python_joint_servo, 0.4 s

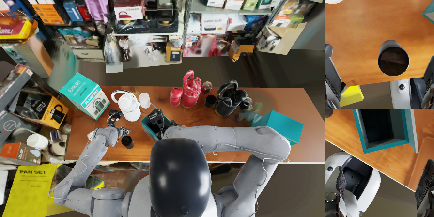R joints 50 -69 -9 -116 40 57 55, 337 24 388, 44 19 -88, 54 -83 9, 91. L joints 72 -35 -82 -128 38 26 -87, 394 297 209, 45 -6 -89, -15 -99 -1, 101. Camera 54 25 1272, 41 2 -91, 1 -100 -1
right.servo_j([0.873, -1.205, -0.149, -2.027, 0.707, 0.995, 0.957])
right.gripper.move(0.091)
left.servo_j([1.250, -0.616, -1.438, -2.229, 0.656, 0.454, -1.526])
left.gripper.move(0.101)

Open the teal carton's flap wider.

right.servo_j([0.899, -1.359, -0.240, -1.958, 0.956, 1.001, 0.630])
right.gripper.move(0.090)
left.servo_j([1.073, -0.530, -1.221, -2.172, 0.559, 0.552, -1.532])
left.gripper.move(0.100)
